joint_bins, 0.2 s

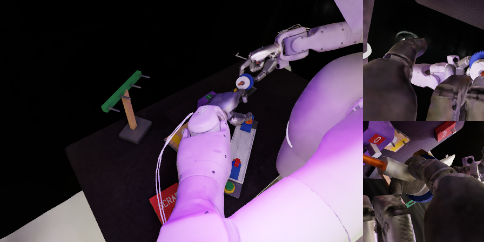R joints 88 -66 -11 106 -79 5 8, 410 -97 194, -17 62 -77, -97 -24 1, 14, tips -52 -85 193, -48 -103 193, -28 -77 100, -9 -79 93, 10 -87 83. L joints 41 -69 26 119 -97 -8 20, 301 60 221, -16 -74 -65, 84 -45 30, 37, tips -52 74 198, -51 120 198, -23 75 103, -3 77 97, 16 85 87. Camera 59 525 703, 52 -42 -75, -63 -78 -1

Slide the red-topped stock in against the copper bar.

128 128 128 128 128 128 128 0 128 128 128 128 128 128 128 128 128 128 128 128 128 128 128 110 122 150 133 104 168 134 102 128 128 128 128 128 128 128 128 128 128 128 128 128 128 128
